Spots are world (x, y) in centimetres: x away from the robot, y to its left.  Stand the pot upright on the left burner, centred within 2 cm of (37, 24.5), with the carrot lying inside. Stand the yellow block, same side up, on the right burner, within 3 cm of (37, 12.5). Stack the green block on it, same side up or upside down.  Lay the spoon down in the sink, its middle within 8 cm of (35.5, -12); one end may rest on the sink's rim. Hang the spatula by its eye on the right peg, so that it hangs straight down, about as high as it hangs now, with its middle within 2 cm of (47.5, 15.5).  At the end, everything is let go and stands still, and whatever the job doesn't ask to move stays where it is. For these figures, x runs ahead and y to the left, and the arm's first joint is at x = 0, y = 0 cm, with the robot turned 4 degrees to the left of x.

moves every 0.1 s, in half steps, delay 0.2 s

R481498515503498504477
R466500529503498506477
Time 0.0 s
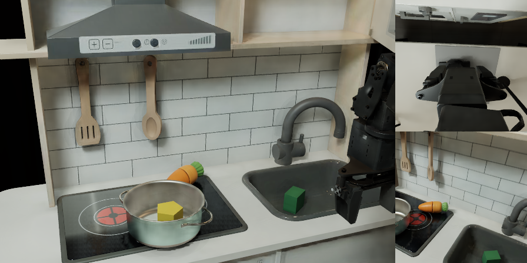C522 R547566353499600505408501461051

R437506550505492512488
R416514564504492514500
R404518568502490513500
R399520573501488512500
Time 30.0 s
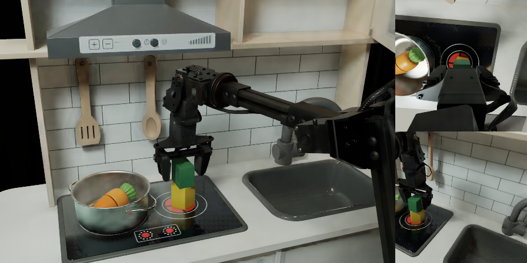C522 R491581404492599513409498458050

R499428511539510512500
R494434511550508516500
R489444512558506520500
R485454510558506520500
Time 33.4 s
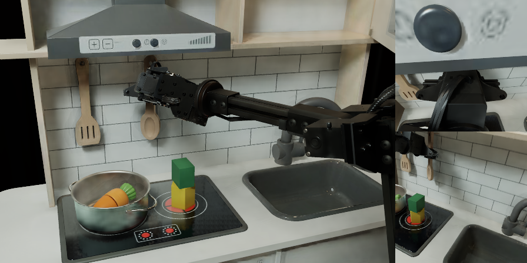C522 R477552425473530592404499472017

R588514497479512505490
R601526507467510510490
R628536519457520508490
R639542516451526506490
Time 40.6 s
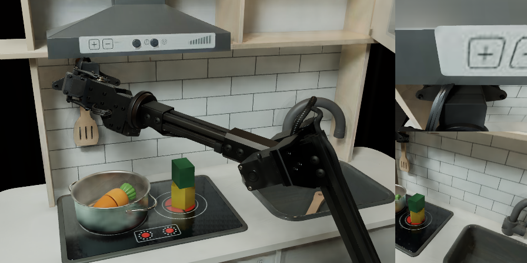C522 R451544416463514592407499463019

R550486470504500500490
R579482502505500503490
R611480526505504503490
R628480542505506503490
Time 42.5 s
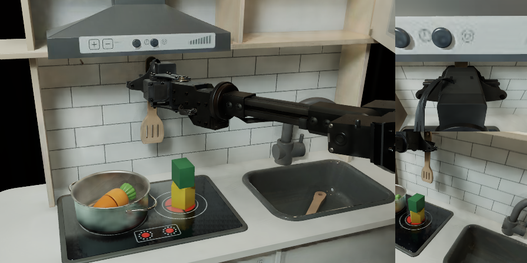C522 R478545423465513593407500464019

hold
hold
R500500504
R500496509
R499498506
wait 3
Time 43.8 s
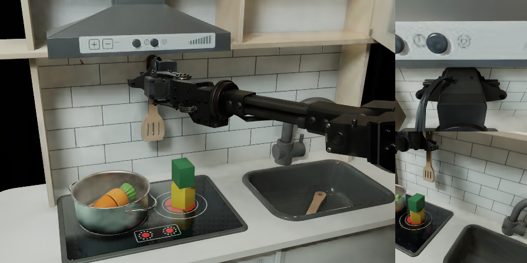C522 R478544424465512593407500464019

R499500502
R501500503
R498502504
R498502508
R499500511
R495500513
R495502513
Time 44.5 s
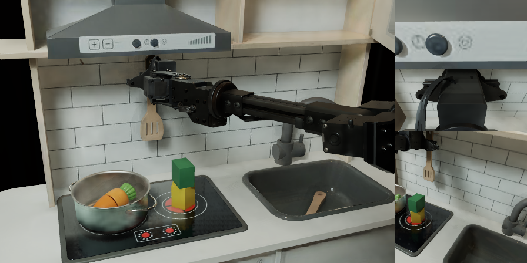C522 R477544425464512593407500464019

R497504514
R500502509
R500502504
hold
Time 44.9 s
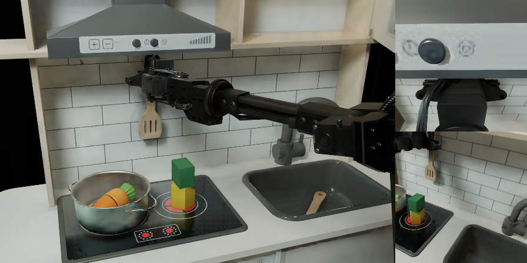C522 R477544427465512593407500464019

hold
R500500500498500499527
R499500502498500499527
R502500501500500500521
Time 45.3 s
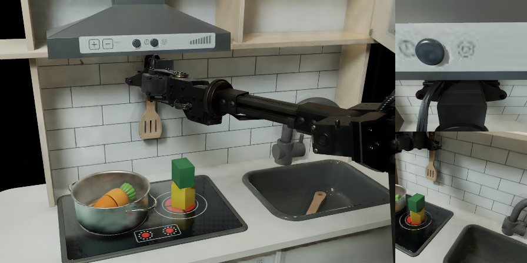C522 R476545427464513593407500464023

hold
hold
hold
hold
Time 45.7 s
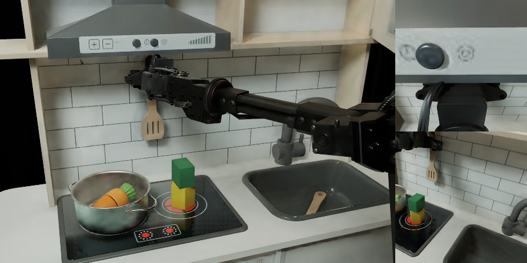C522 R476544427464513593407500464044

R501498473
R503496447502500501500
R519500419
R535492401
R539494407505498503500
R540498422505498503500
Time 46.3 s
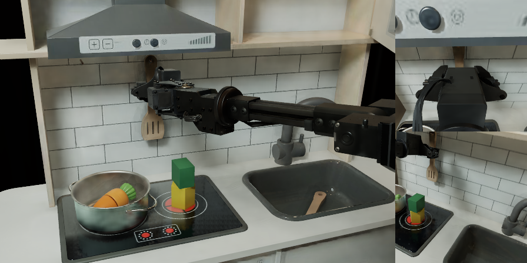C522 R482549417466515593406500465044

R530498448
R515494467
R506492485
R502496492
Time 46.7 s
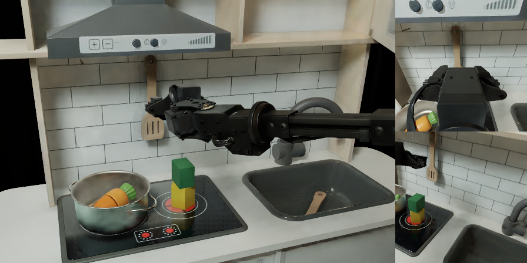C522 R488550406465514593406499465044

R500494496
R500494496
R500496496
R501494494
R500496496
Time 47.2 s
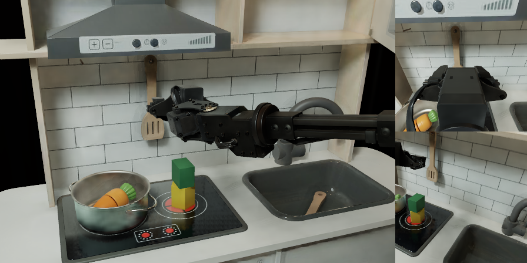C522 R488549406465514593406499465044

R499498497
hold
hold
hold
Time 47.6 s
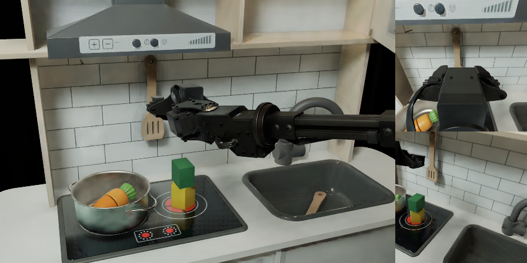C522 R488549405465513593406499465044

hold
hold
hold
hold
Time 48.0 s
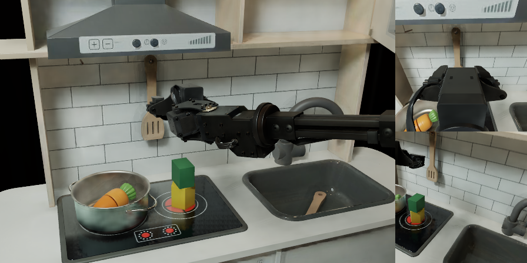C522 R488549405465513593406499465044

hold
hold
hold
hold
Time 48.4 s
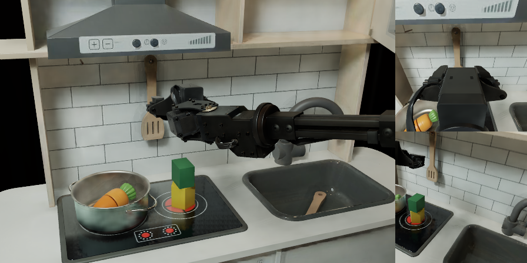C522 R488549405465513593406499465044

hold
hold
hold
hold
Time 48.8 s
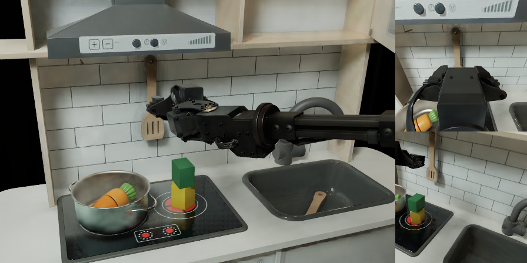C522 R488549405465513593406499465044

done
